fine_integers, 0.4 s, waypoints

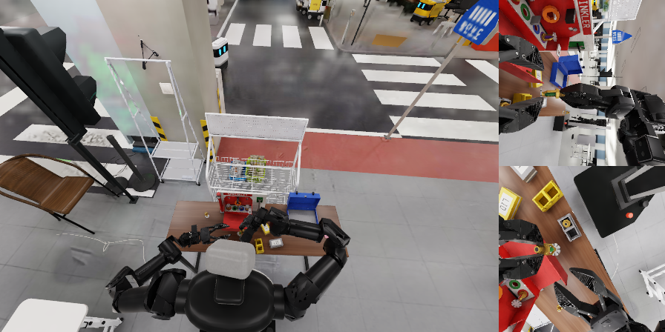R 346 -16 252, 5 35 -93, 45 83 34, 15. L 346 69 233, 28 -96 -7, -96 -29 3, 47. Camera -45 -56 1357, 62 2 -79, 5 -100 1
34638,-1562,25250,-7266,-29708,-5586,1537,34601,6855,23285,14901,-10814,13575,4704

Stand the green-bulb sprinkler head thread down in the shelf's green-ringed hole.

36827,-3021,28800,-8058,-28025,-7564,0,34404,5228,24362,14536,-10495,13926,4636
